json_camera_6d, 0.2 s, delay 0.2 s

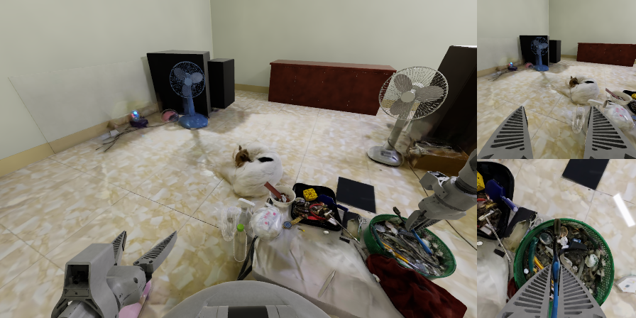R 622 244 688, 2 71 70, 100 4 -6, 14. L -226 195 487, 2 -23 97, 100 0 -2, 119. Base. Camera 711, 0 -84 -55
{"right": {"position": [0.622, 0.244, 0.688], "rotation": [0.071, -0.699, 0.711, 0.997, 0.038, -0.062], "gripper": 0.014}, "left": {"position": [-0.226, 0.195, 0.487], "rotation": [-0.006, -0.973, -0.230, 1.000, -0.001, -0.019], "gripper": 0.119}, "base": [0.000, 0.000, 0.000]}

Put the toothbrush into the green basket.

{"right": {"position": [0.638, 0.246, 0.680], "rotation": [0.098, -0.691, 0.716, 0.995, 0.058, -0.079], "gripper": 0.011}, "left": {"position": [-0.226, 0.195, 0.487], "rotation": [-0.006, -0.973, -0.230, 1.000, -0.001, -0.019], "gripper": 0.119}, "base": [0.000, 0.000, 0.001]}
